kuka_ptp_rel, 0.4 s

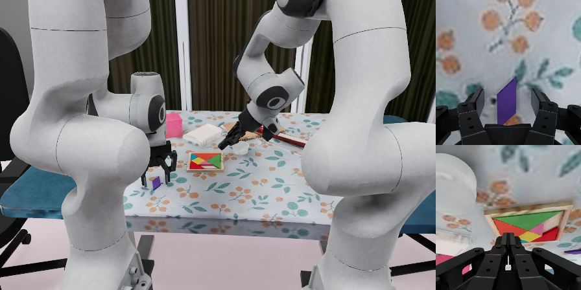R joints 15 30 6 -119 74 144 5, 543 46 57, 5 67 -74, -100 8 1, 1. L joints -15 9 11 -161 -8 168 118, 365 236 21, -2 0 -100, -34 94 1, 55. Camera -532 -42 643, 87 9 -48, 10 -100 -1

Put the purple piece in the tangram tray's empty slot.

R: GRIP(0.1)
L: PTP_REL {A1 0.82, A2 -0.12, A3 -0.61, A4 0.00, A5 0.68, A6 -0.04, A7 -0.43}
L: GRIP(55.0)
